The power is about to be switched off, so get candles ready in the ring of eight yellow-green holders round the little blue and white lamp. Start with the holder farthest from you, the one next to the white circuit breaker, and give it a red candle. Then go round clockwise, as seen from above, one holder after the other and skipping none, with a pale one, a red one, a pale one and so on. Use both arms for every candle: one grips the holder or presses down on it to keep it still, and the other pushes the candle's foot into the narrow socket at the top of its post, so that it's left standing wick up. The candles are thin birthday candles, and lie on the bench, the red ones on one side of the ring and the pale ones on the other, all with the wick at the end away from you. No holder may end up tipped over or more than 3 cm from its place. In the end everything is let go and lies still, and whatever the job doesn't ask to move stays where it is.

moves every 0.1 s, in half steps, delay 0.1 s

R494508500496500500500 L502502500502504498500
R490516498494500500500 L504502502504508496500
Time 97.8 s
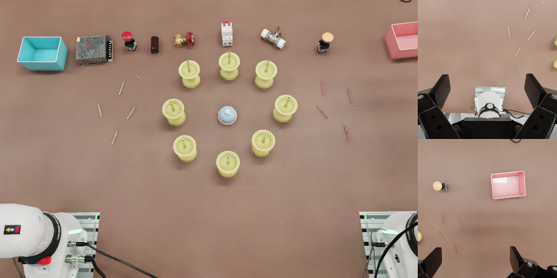C572 R651659400499600496600501500088e643596284 L368645383501599489600500507088e378594274

R472542495490500500500 L524514505510520490500
R454566495486500500500 L542524507514530486500
R430598492482502500487 L578546508520542480500
R414622492480502500487 L606560504525548477500
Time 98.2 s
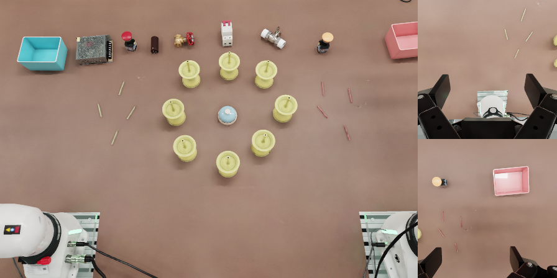C572 R649663399499600493600501501088e643597286 L369647385503600491600497500088e378594274

R404640494480504500476 L630572503527552475491
R400648496482504500488 L640578499527552475491
R398650494482504502480 L644582499527552475484
R398648494484504502489 L644582501527550477492
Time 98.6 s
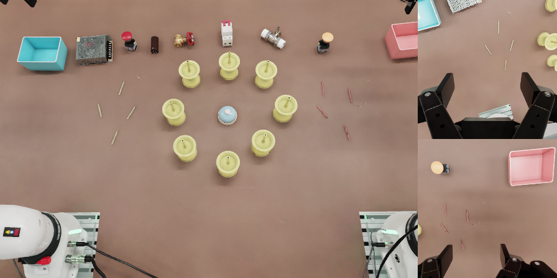C572 R635686397501598480600500501065e639600294 L389659390515599502595486471079e380593269

R400646494484504502480 L642582503527550477486
R400646494486504502489 L642582503527548477493
R400646492486504502480 L642580505525546477487
R400648492486506502488 L640582509525546479493
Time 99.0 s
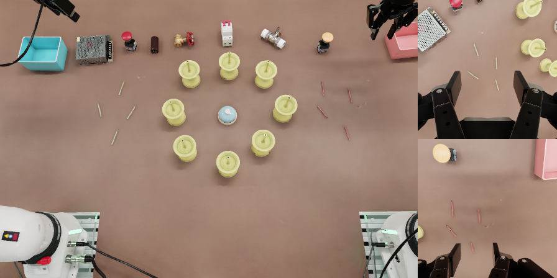C572 R620709394501595470600499501045e634606303 L411673392528596508582480446065e381593268

R404646492486506502487 L642584517525546479488
R406646492486506502495 L643588523523546479493
R416632496486504502500 L643590527522544481488
R424618500488504502500 L643592529522544481493
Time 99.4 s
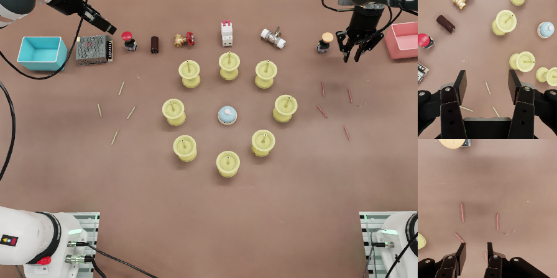C572 R607732391501592462600499500031e629614313 L432686393541590511564480426053e384594272

R436596504494504502500 L645592531522542481487
R446578507 L645590531522542481493
R460552505 L647586535522542481486
R472530505 L649584540523542479493
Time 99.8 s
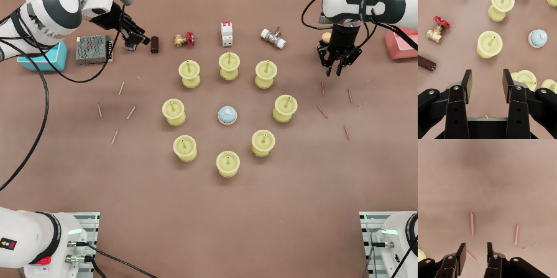C572 R600749389501590457600499501031e625622320 L454701395552585510544483412040e389597284

R478510507 L651584544523542479492
R482500510502506502500 L653586546523540479500
R484498510 L651588548521540478500
R484498508 L651586548521538478500
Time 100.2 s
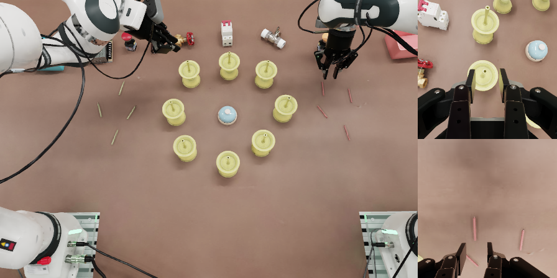C572 R599752388501590457600499501031e624624321 L475715397562579505522489403031e396605298

R484498508 L639578547520534480500
R484498508 L629570545518530480500
R486498508 L607556541514520484500
R490500506 L591544536510510488500
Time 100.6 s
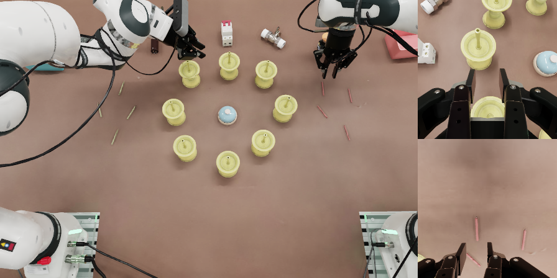C572 R597751389500591458600500499031e624624321 L494728400568573498502496400031e402617312

R494502504 L569528530508502492500
R498504502 L551514523506500494500
L536502517504500496500
L524494515504500496500
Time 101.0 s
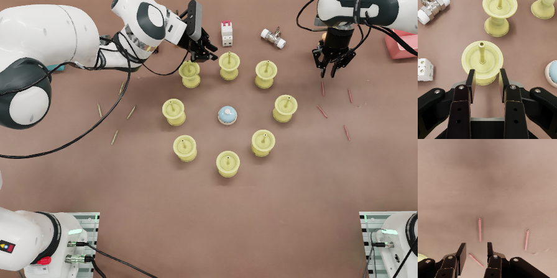C572 R596751389499591458600500498031e624624321 L502735403569572498499498400031e406625317

L516492514
L512494512
L510496510
L510496510
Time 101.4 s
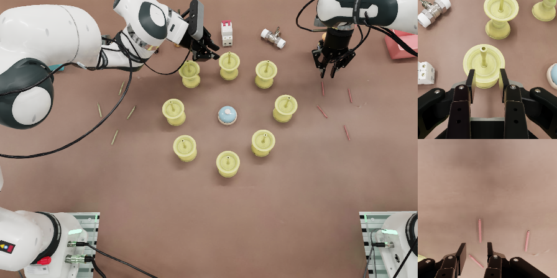C572 R596752389500591458600500498031e624624322 L503734403570572498499498400031e407625318

L510496508
L510498506
L508500504
L504502502
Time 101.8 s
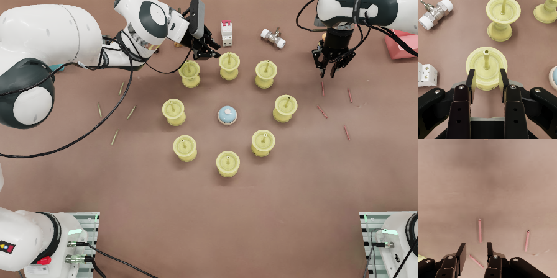C572 R596752389499591458600500498031e624624322 L504734404570571499499499400031e407626318

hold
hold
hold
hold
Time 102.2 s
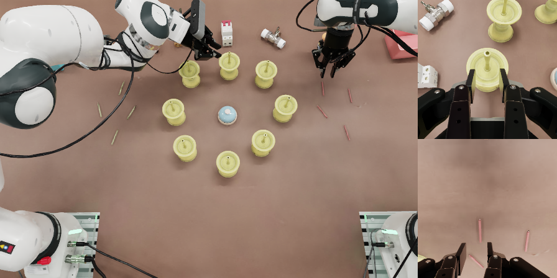C572 R596752389499591458600500498031e624624322 L505734405571571499499499400031e407626318

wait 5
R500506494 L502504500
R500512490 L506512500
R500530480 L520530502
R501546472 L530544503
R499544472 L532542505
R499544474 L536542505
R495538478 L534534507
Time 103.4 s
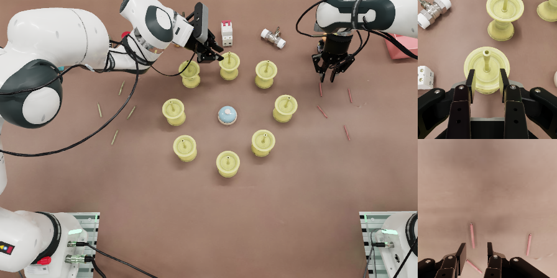C572 R597757387500591458600499498031e624625322 L507739404570571499499499400031e409630320

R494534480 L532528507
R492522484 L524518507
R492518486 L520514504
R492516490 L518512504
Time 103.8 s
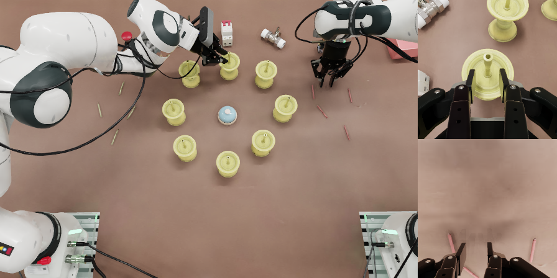C572 R598761385500591457600499497031e623626323 L511743405570571499499499400031e411634321

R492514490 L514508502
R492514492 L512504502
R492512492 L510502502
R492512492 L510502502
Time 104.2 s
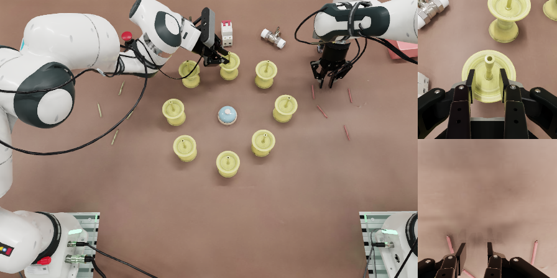C572 R597762385500591458600499497031e623627323 L511744405570571499499499400031e412635322

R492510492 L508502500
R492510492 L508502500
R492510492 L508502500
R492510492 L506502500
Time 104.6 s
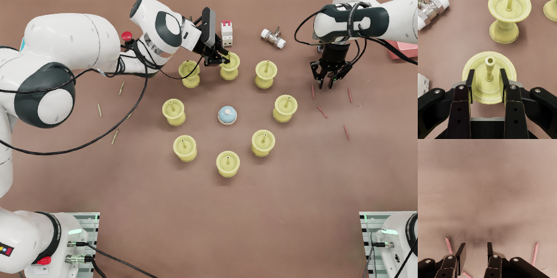C572 R598763385500591458600499497031e623627324 L512744405571571499499499400031e412635322

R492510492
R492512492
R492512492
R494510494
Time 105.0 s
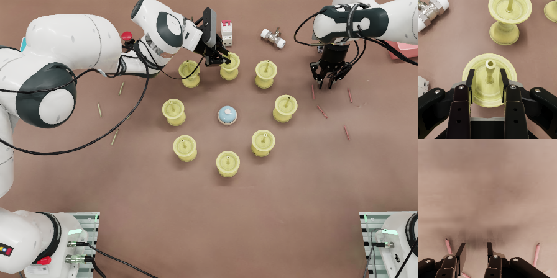C572 R597764385500591458600499497031e623628324 L513745405571571499499499400031e413636322

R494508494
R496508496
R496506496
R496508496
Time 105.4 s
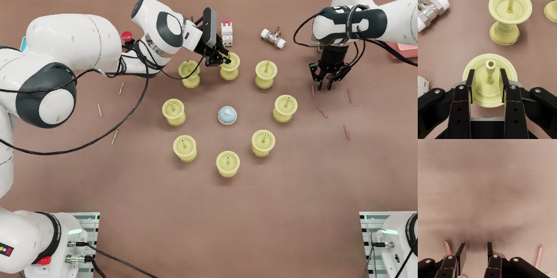C572 R597765385500591458600499497031e623628324 L513745405571571499499500400031e413636322

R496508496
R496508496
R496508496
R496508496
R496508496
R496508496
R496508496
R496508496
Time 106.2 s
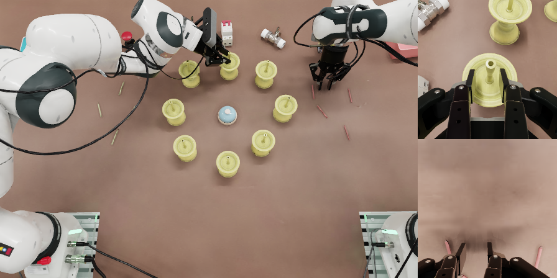C572 R597765385500591458600499498031e623628324 L513745405571571499499499400031e413636322

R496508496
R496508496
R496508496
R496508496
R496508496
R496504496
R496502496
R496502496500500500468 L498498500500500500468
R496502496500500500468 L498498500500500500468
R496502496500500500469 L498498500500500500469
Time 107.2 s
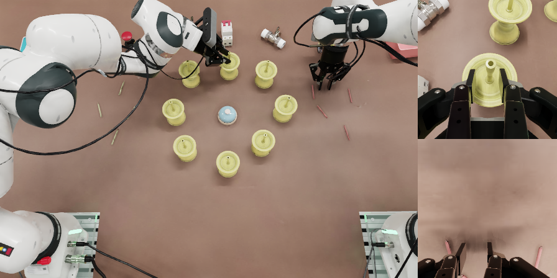C572 R597765385499591458600500498024e623628324 L513745405571571499499499400022e413636322

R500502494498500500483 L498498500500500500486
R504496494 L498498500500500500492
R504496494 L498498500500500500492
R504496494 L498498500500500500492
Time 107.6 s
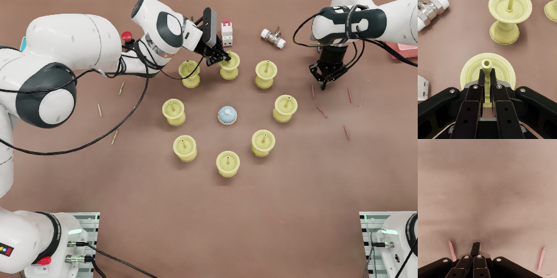C572 R596765385499591458600500498000e623628324 L513745405571571499499499400008e412636322

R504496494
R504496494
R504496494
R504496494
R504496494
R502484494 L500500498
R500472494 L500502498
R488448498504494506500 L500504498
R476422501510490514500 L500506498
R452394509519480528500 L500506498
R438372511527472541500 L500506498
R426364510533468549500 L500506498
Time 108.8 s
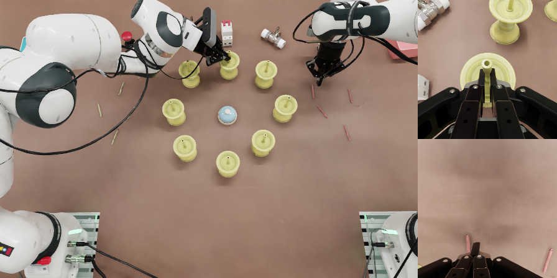C572 R590759387493593463599510505000e623624321 L513745405571571499499499400008e412636322

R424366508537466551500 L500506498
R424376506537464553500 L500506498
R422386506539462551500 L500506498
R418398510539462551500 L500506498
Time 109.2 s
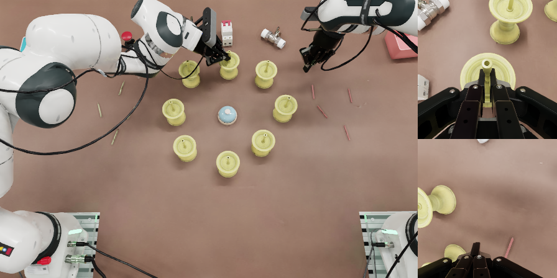C572 R575742392471593478590534527000e627614313 L513745405570571499499499400008e412636322

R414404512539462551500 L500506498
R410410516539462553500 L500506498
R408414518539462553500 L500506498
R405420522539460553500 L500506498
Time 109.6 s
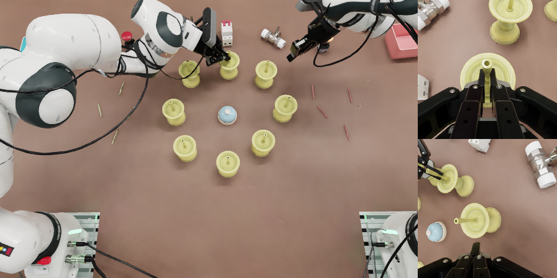C572 R559730395448585489570550552000e630610309 L513745405570571499499499400008e412636322

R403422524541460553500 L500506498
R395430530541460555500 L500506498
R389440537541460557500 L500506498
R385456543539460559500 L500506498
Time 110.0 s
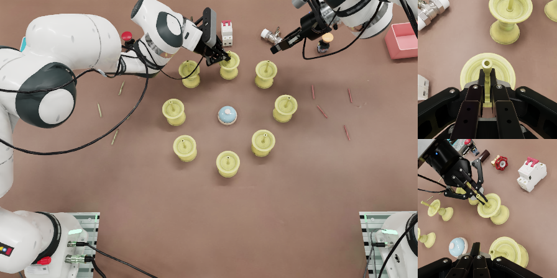C572 R544721396429570493543552574000e632611311 L513745405571571499499499400008e412636322

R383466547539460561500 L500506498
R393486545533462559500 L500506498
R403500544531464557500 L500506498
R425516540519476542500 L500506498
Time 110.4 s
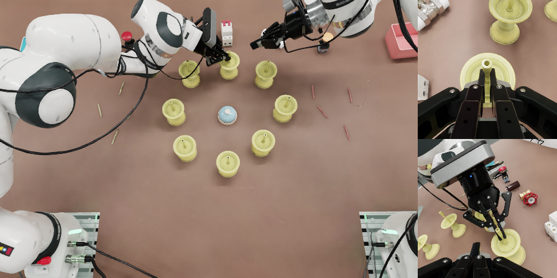C572 R530720399416554490518544588000e634619319 L513745405571571499499499400008e412636322

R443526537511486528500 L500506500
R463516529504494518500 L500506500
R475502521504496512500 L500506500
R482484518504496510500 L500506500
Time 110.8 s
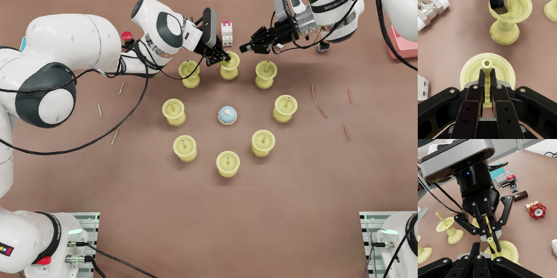C572 R522729402410542486504539592000e634633329 L513745405571571499499500400008e412636322

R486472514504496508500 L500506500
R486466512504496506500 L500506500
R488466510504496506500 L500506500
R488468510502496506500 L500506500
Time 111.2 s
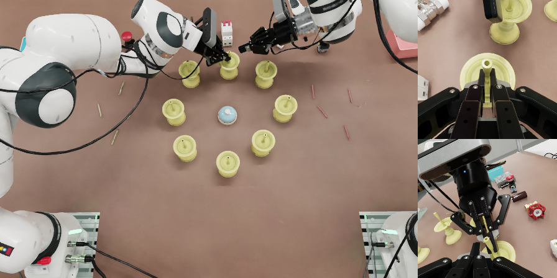C572 R521730403410541486504539592000e633635330 L513745405571571499499500400008e412636322

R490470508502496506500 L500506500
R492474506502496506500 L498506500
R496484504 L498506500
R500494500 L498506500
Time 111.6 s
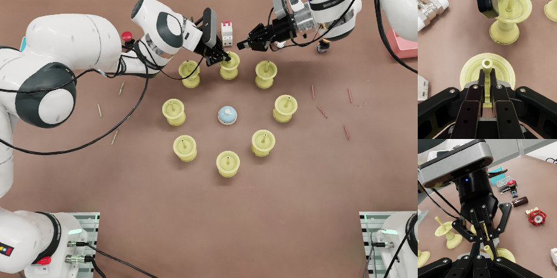C572 R520727404409540486502538593000e633635330 L513745405571571499499500400008e412636322

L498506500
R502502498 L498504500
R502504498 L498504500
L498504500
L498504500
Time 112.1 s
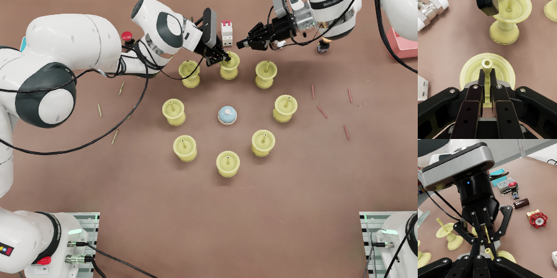C572 R519726404409539485501538593000e633635330 L513745405571571499499500400008e412636322

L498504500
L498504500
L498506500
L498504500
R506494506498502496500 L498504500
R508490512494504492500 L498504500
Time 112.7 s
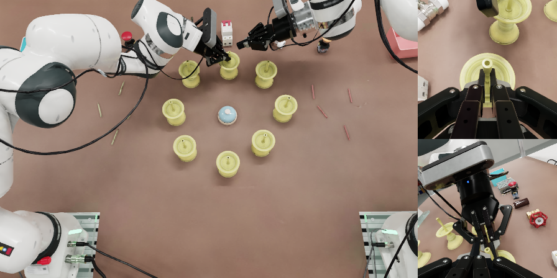C572 R520727404409539486501538593000e633635330 L513745405571571499499500400008e412636322

R520484520486512480500 L498504500
R533482527479518469500 L498504500
R557488525471528455500 L498504500
R576492520467536441500 L498504500
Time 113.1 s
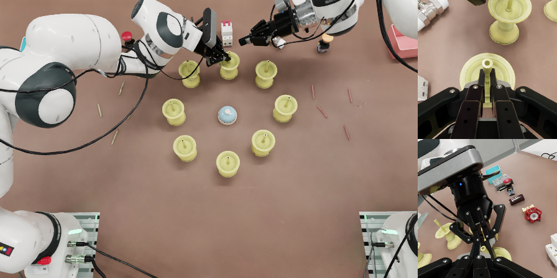C572 R522726408411543486508544589000e633634330 L513745405571571499499500400008e412636322

R592500508464542433514 L498504500
R600506494462544429508 L498504500
R610516481462546429513 L498504502
R617522475464546431500 L498504502
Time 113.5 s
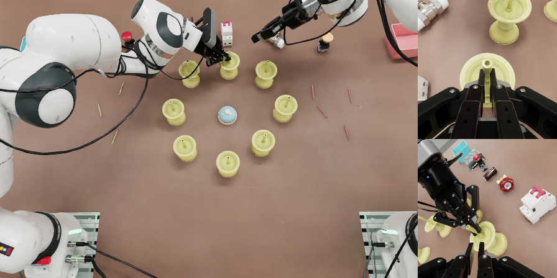C572 R534727410425566489537555575010e629627325 L513745405571571499499499400008e412636322

R621528469464546433510 L498504502
R623530465464546433505 L498504502
R623530459462546435510 L498504502
R621528457461546437506 L498504502
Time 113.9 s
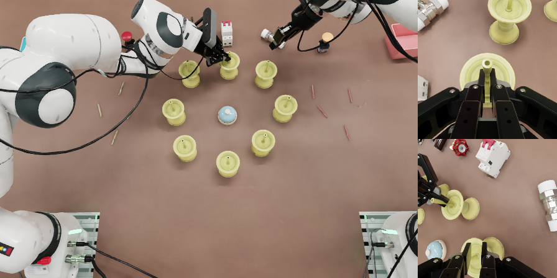C572 R549733408446583487565551556018e626622320 L513745405571571499499499400008e412636322

R619530453463546437511 L498504502
R617530453463546437507 L498504502
R611532453465544439507 L498504502
R605536454465544439500 L498504502
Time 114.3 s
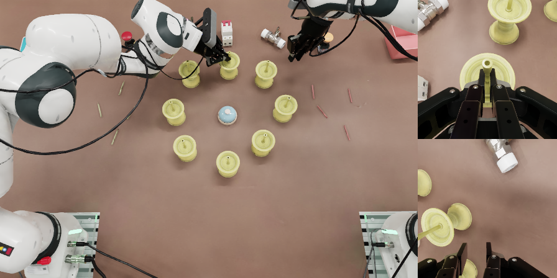C572 R569742399475593474591532527029e622622319 L513745405571571499499499400008e412636322

R589542460469540445500 L498504502
R577546466473536449500 L498504502
R557546469483526462500 L498504502
R543540469489520472500 L498504502
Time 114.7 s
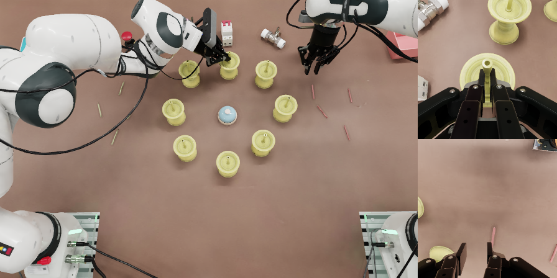C572 R583750390494591460599510506031e619625320 L513745405571571499499499400008e412636322

R527524477496512482500 L498504502
R516510480500508488500 L498504502
R510496488502506490500 L498504502
R508488494504506492500 L498504502
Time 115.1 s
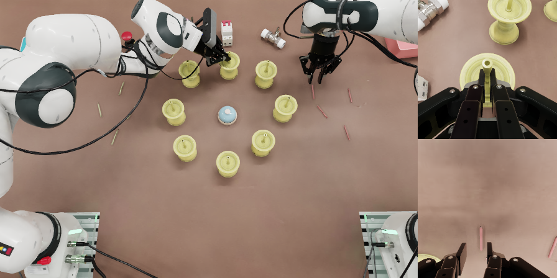C572 R587756387498590456600503502031e618628322 L513745405571571499499499400008e412636322

R508484500506506492500 L498504502
R508484502506504492500 L498504502
R508484502506504492500 L498504502
R506484502506504494500 L498504502
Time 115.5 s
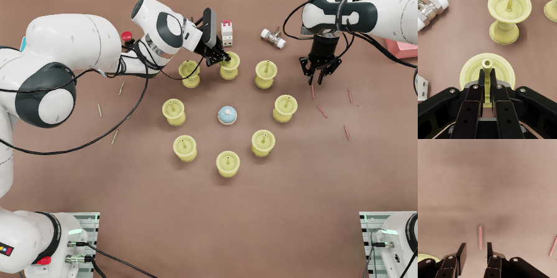C572 R587757386499589455600502501031e618628322 L513745405571571499499499400008e412636322

R504484500506504494500 L498504502
R502484498504504498500 L498504502
R502488496 L498504502
R502492496 L498504502
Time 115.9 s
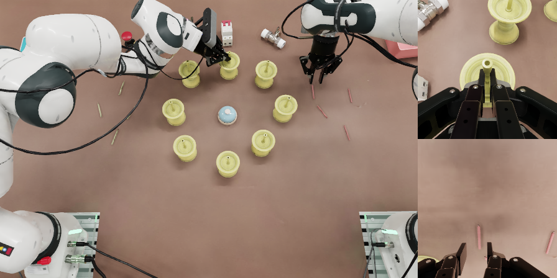C572 R587755386501590457600499500031e616627321 L513745405571571499499499400008e412636322

L498504502
L498504502
R498504500 L498504502
R498504502 L498504502
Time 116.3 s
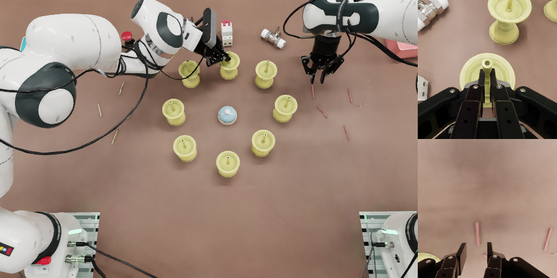C572 R588754386500590457600499499031e617625320 L513745405571571499499499400008e412636322

R496502504 L498504502
R496502504 L498504502
R496502504 L498504502
R496502504 L498504502
R496502504 L498504502
R496502504 L498504502
R496508500 L498504502
R496512496 L498504502
R496526484 L498504502
R495538476 L498504502
R495540474 L498504502
R495540476 L498504502
